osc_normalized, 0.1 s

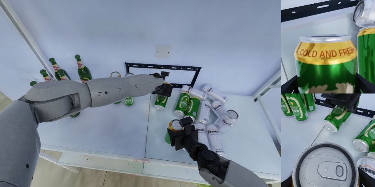R 437 -54 169, 77 39 -51, 45 -89 0, 66. L 697 1 99, 42 -30 -86, -28 -94 20, 67. Base. Head 8 52. Camera 149 68 767, 61 9 -79, 15 -99 0

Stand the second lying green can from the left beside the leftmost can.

[0.000, 0.000, 0.000, 0.000, 0.000, 0.000, 0.44, -0.075, 0.064, 0.030, -0.009, -0.107, 0.015, 0.42, 0.000, 0.000, 0.000, 0.000, 0.000]
